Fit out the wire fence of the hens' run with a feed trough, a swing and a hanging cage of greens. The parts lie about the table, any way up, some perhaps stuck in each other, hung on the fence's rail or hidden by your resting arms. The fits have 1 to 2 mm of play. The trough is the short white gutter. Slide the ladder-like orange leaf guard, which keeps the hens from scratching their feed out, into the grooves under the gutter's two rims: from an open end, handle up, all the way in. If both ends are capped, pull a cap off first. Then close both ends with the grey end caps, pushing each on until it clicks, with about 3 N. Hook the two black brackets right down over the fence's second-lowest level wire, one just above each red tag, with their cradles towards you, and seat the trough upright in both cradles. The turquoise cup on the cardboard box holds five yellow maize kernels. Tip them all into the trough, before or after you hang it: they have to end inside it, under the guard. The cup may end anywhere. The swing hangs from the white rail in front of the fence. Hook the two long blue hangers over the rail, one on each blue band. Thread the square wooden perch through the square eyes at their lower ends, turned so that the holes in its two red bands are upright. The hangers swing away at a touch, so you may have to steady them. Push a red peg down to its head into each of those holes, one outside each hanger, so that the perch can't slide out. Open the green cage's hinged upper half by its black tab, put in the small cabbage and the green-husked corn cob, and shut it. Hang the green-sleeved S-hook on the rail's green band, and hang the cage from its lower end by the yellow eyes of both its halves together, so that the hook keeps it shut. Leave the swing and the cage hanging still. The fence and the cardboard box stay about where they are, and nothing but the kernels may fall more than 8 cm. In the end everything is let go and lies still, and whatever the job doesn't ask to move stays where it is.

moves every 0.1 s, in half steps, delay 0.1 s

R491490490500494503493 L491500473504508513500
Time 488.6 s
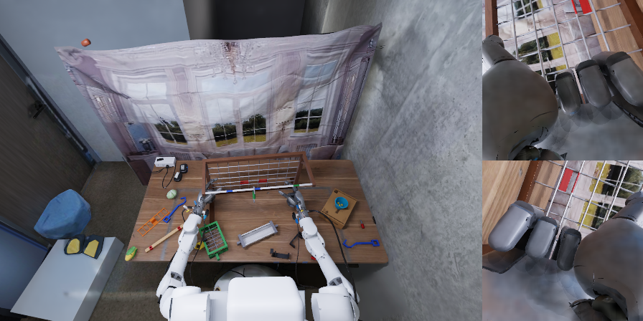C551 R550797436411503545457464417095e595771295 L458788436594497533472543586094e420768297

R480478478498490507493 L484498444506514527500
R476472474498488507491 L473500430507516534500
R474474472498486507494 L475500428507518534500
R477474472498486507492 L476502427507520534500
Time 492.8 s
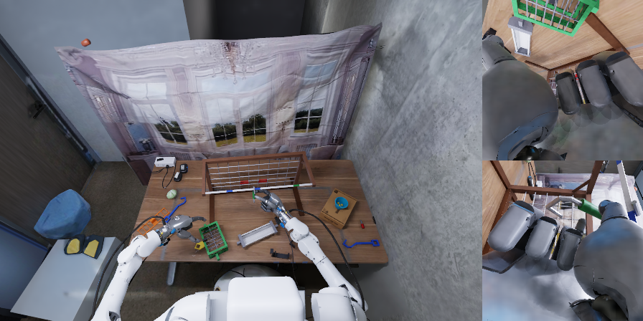C551 R509766409403478505506453412030e600770288 L437787366541591494513501599094e386731256

R486494499
R494496500500500500471
R497498500500500500471
R499498501500500500490
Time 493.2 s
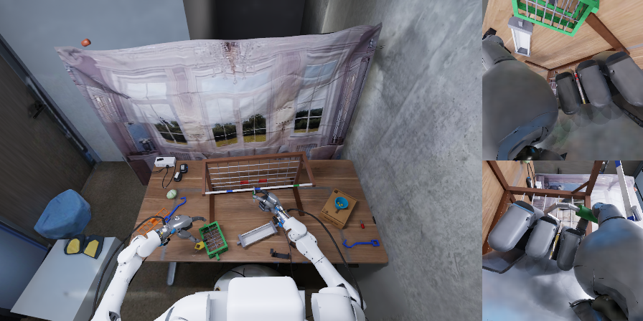C551 R507766409403477505506453412012e599771289 L437787366541591494513501599094e386731256

R499500501499500499490
R499500501499500499490
R494488503501500510490
R491476505501500521490
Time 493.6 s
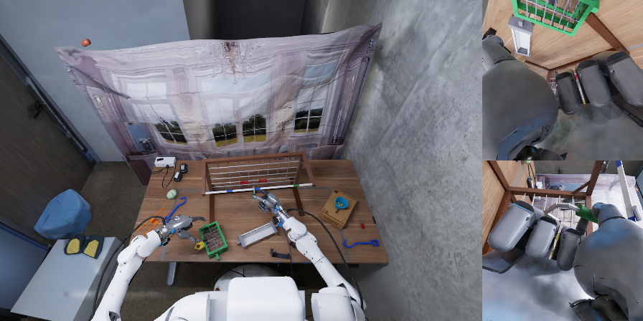C551 R507765409403477505507453412012e598771289 L437787366541591494513501599094e386731256

R490476512498500524490
R494480520496500522490
R498484524498500513490
R499486528
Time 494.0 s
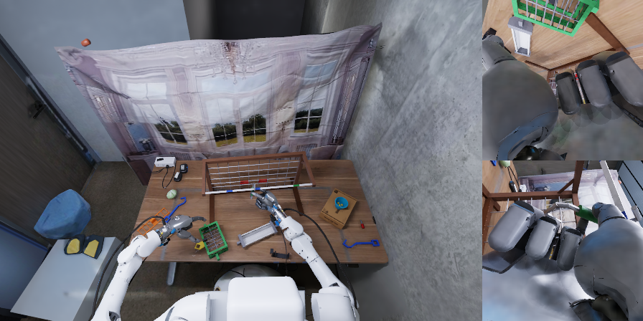C551 R505761412408462506514453413012e593773290 L437787366541591494513501599094e386731256

R499492531
R497496530
R496512525
R494524520
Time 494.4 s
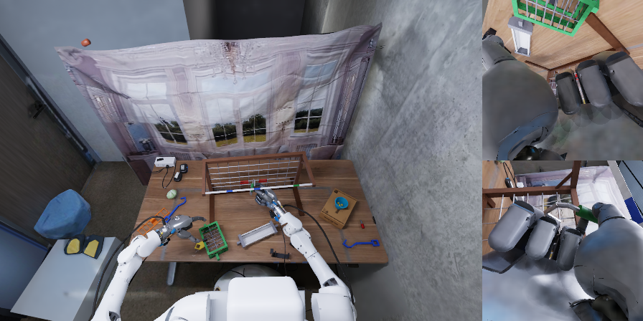C551 R505760417408462506514453413012e590773294 L437787366541591494513501599094e386731256

R491534511
R493536504
R494532500
R497518500
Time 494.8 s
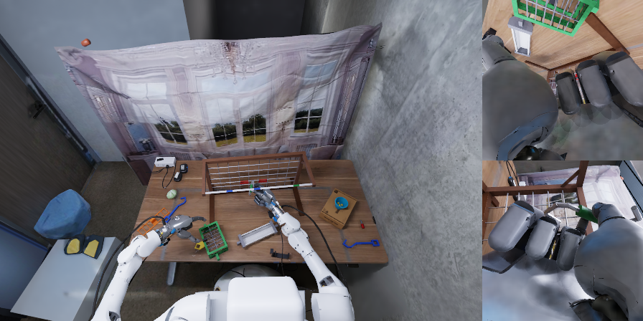C551 R504766419408462506514453413012e588774296 L437787366541591494513501599094e386731256

R496514498
R497514497
R496516496
R497516494
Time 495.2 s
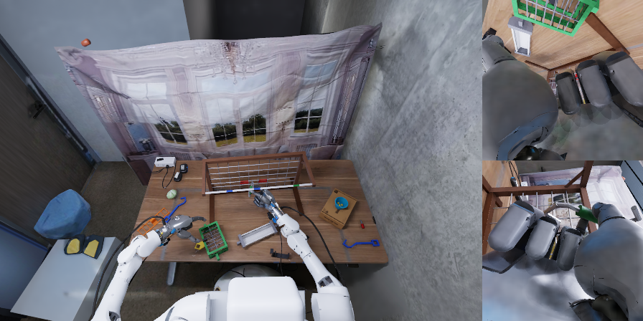C551 R503769419408462506514453413012e586774296 L437787366541591494513501599094e386731256

R497518494
R497520494
R497514494
R497508497
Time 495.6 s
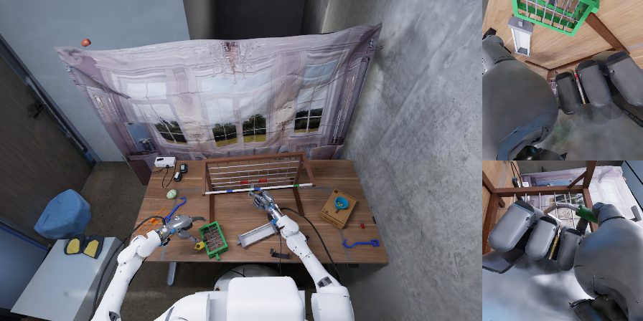C551 R503772418408462506514453413012e586775296 L437787366541591494513501599094e386731256

R499504499
hold
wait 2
R478502491506486495490
R457504485510472491490
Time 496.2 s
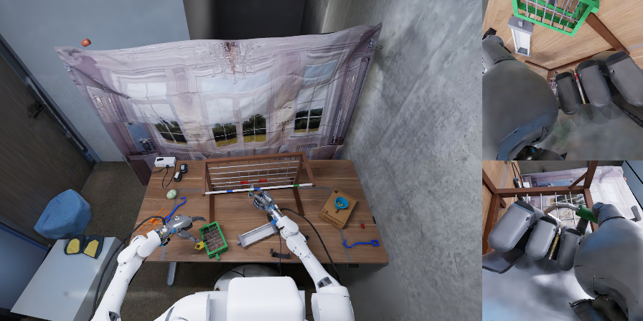C551 R502773417408462504516454413012e585774297 L437787366541591494513501599094e386731256

R452504487516470488490
R455504484520472487490
R457510480522472485490
R458512478523474484490
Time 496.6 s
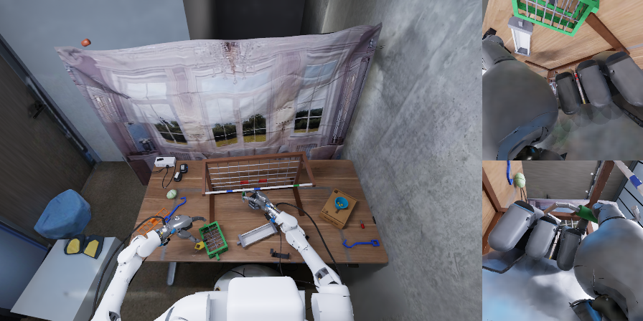C551 R492774412406471479531462413012e584772305 L437787366541591494513501599094e386731256

R466516477525478483490
R468516475526480481490
R473520473528482483490
R473520473528482483490
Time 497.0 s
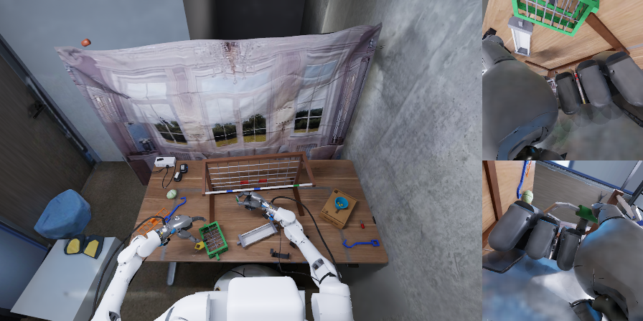C551 R485778406409489460541474413012e580768314 L437787366541591494513501599094e386731256

R478524474528484480490
R484522474531486480490
R491524473531488480490
R496526472529490479490
